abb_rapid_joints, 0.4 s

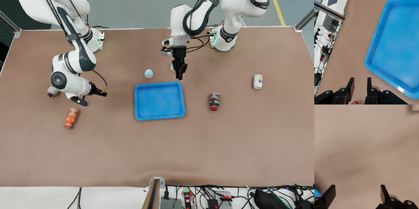R joints 11 11 5 -121 9 117 35, 468 -345 156, -28 6 -96, -38 -93 5, 82. L joints -17 -4 -36 -139 68 143 -43, 409 142 229, 69 4 -72, -65 -41 -64, 26. Camera 864 33 1038, -33 -2 -94, 0 100 -2
T_ROB_R: MoveAbsJ [11.2,11.0,5.4,-120.5,8.9,117.2,34.7], vmax, fine, tool0;
T_ROB_R: g_MoveTo 82.0;
T_ROB_L: MoveAbsJ [-17.4,-4.1,-36.3,-139.2,67.7,142.9,-43.1], vmax, fine, tool0;
T_ROB_L: g_MoveTo 26.3;

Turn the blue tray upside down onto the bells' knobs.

T_ROB_R: MoveAbsJ [7.1,18.4,2.8,-110.5,7.4,110.8,25.6], vmax, fine, tool0;
T_ROB_R: g_MoveTo 81.5;
T_ROB_L: MoveAbsJ [-21.7,3.8,-40.9,-137.5,78.0,132.5,-52.6], vmax, fine, tool0;
T_ROB_L: g_MoveTo 26.2;
